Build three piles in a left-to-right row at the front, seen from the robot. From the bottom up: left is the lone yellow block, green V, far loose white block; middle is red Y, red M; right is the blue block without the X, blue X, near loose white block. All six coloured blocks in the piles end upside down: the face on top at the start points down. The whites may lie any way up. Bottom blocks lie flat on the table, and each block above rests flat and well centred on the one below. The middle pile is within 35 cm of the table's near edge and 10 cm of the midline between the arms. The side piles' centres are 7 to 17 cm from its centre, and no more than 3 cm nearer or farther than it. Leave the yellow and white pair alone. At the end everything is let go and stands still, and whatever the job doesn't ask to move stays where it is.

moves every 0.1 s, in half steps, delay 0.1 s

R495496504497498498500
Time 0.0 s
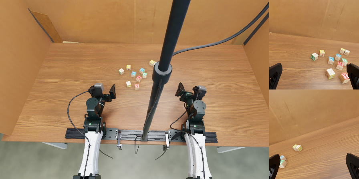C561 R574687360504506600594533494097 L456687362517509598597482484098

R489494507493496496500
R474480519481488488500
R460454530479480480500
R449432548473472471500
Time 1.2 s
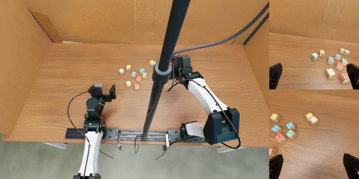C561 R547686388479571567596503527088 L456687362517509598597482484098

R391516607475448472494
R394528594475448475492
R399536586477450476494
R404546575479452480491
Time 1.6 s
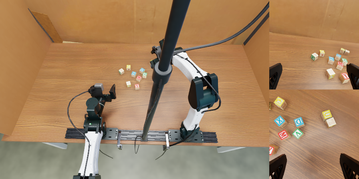C561 R530696405478590538585498553076 L456687362517509598597482484098

R407554567480454483494
R413566552482458487494
R420576545484460488500
R439572530489468491500
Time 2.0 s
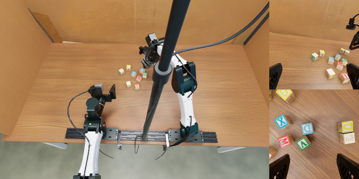C561 R518709412483597517572501569068 L456687362517509598597482484098

R455566524498476496500
R473544514502484501500
R480526513505490503500
R484516507503492502500
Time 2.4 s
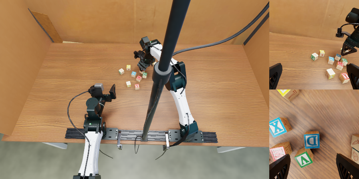C561 R514717415484598514566500575068 L456687362517509598597482484098

R489518498499494502500
R489516495
R488514497
R489510498
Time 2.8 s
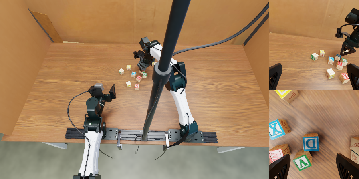C561 R514718415484598514566500575068 L456687362517509598597482484098

R488510500
R488510500
R488510500
R488510500
R488510500
R488510500
R491508499
R493502500
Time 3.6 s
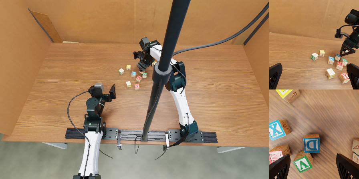C561 R513720415483598513565501576068 L456687362517509598597482484098

R497498501
R499496502
R499496502
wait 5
R495506504
R491514506500498500500
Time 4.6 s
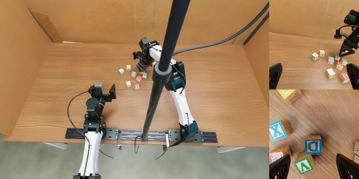C561 R513720415482598513564501577068 L456687362517509598597482484098

R490526508
R489532510
R491526511
R495518508502498501500
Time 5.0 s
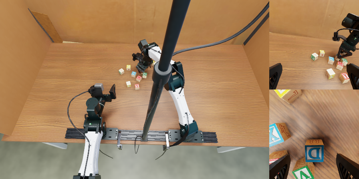C561 R511725416482598513564501577068 L456687362517509598597482484098

R496518507
R499518502
R500524500
R501524498
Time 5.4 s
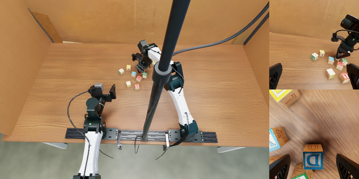C561 R510726417482597514563500577068 L456687362517509598597482484098

R501528494
R504528490
R503522492
R504516493
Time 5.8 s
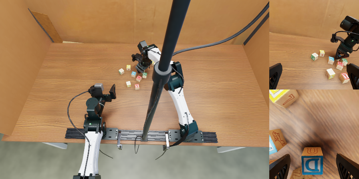C561 R510728417481597515563500578068 L456687362517509598597482484098

R504516493
R504516493
R504516493
R503514495
R503514495
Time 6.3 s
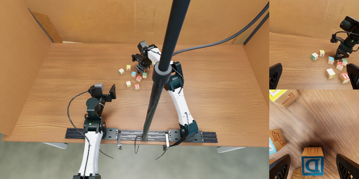C561 R510728417482597514563501578067 L456687362517509598597482484098

R503514495
R503512495
R503512495
R503512495
R503512495
R503512495
R503512495
R503512495
R503512495
R503510495
R502506497
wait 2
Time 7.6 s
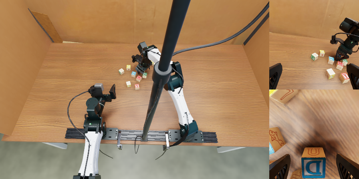C561 R511730417482597513563501578067 L456687362517509598597482484098

hold
R500500500500500500460
R500500500500500500460
R500500500500500500460
R500500500500500500471
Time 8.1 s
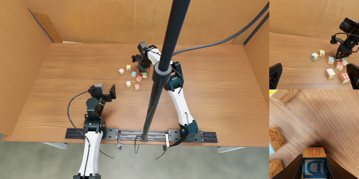C561 R510730417482597513563501578029 L456687362517509598597482484098

R500500500500500500472
R500500500500500500472
R500500500500500500473
R499484502502500501490 L511496502502506501500
R498468503504500505490 L518492504502514501500
R497422508510500511490 L545486511503532502500
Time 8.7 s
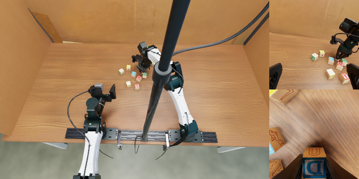C561 R510730417482597513563501578029 L456686362518507598597482483098

R495376508514500518490 L570484516505550503500
R490328515522508533490 L587486516504564505500
R485284528533514546490 L595492514503570507500
R482304536529530560490 L597492511505574508489
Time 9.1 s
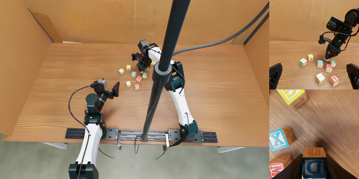C561 R508716417472594518563504578029 L466684367542504591590483459098

R485348535518542570490 L596486508507574507489
R487416520497546573490 L592480508512574507486
R488452509482546574490 L592480508515576507491
R489460498475544578490 L591492505517580506488
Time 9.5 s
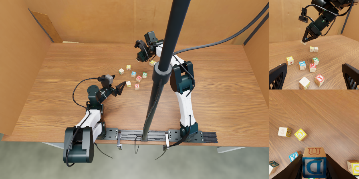C561 R504704424447577535573520565029 L478685371570504571571486431079

R493448493473542582490 L594502500517584506491
R499434478469536584490 L594514493518586504487
R504430467464530584490 L591520486521588504491
R511430448460520583490 L582522482517574503494
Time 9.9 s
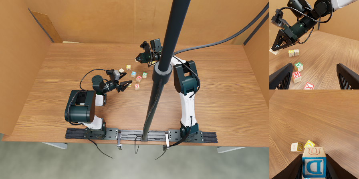C561 R503704424427556541569555548029 L492688374592502539539491408063

R516432432455514583490 L574518480517560503500
R523434410452504581490 L558502482516540501500
R528434395448498576490 L546496491514524500500
R533438375445488569490 L528492496512512500500
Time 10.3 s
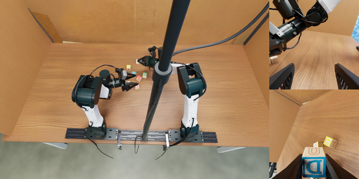C561 R505701415414532539546581535029 L501692372598502517517494402061

R536440362445482562490 L516492501510506499500
R539446350444474552490 L510490504508504498500
R538452345444470545490 L508492505507504500500
R533458367453472534490 L508494505
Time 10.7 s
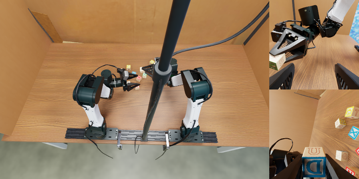C561 R511696393404510527515597519029 L503691371599501515515497401061

R527468392457476523490 L507494504
R519472427468484513490 L507492504506504499500
R515470450479490508490 L507492504506504499500
R510468476491494506490 L507492504506504499500
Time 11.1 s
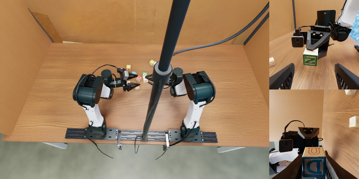C561 R514695374401502513502600498029 L503692371599501515515497401061

R510468492 L508492503
R509474501 L508492503
R510478504 L508492503
R508478505 L508492503
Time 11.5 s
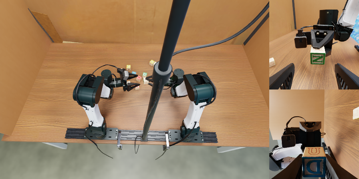C561 R514694373401501511501600496029 L503692371599501515515497401061

R508478505 L508492503
R508478505504504500490 L505494503
R508478505504504500490 L503498502
R508478505506504501490
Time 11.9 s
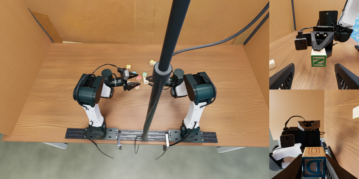C561 R514694373401502510501600494029 L504691372599501514514498401061

R508474505508504503490
R508474505508506503490
R508476505506506501490
R507478507504504500490
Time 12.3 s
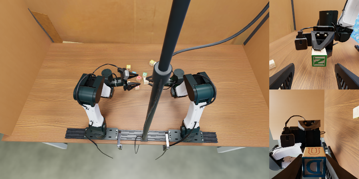C561 R514694372401501510501600495029 L504691372599500514514499401061

R509476508506504501490
R508474510508506503490
R508474510509506501490
R508476510506506501490
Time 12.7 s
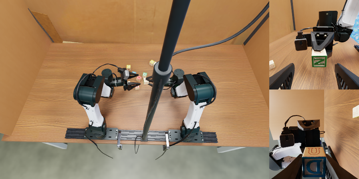C561 R514694372401501510501600495029 L504691372599500513513499401061

R508476510506506501490
R508474510509506501490
R508474510509506501490
R508474510509504501490
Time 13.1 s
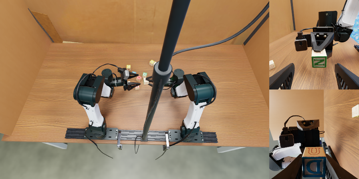C561 R514694372401502510501600494029 L504691372599500513513499401061

R508472510509504501490
R508472510511506502490
R508470510511506502490
R508470510511506502490
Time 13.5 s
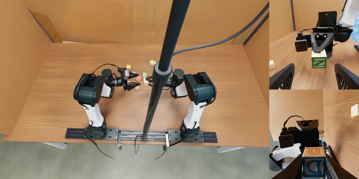C561 R514694372401502510501600493029 L504691372599500513513499401061

R506472509509506501490
R508472510511506502490
R504486505506502501490 L509506496497500501500
R500500500500500500490 L518512494
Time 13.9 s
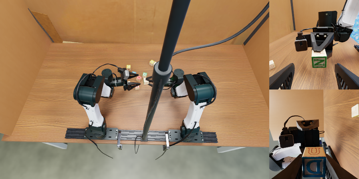C561 R514694372401501510501600494029 L504691372599500513513499401061

L529516495496498500500
L531518500494496499500
R502498504 L528518504491494499500
R502498504 L524516508490492501500
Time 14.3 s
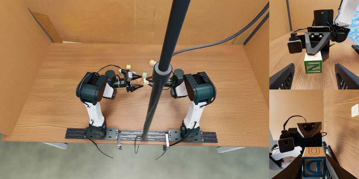C561 R514695372400502510501600494029 L509693369600500509509498400061

R502496504 L520510510494492501500
R502496504 L513506510497492501500
R502496504 L511504512497492501500
R502496504 L511504512497492501500
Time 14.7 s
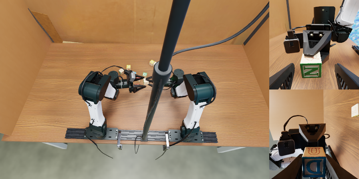C561 R514695372400502510501600493029 L513694369600500510510496401061

R502496504 L516502512498494499500
R502496504 L514502511497494501500
R502496504 L508502510497494501500
R502496504 L503500511499494502500
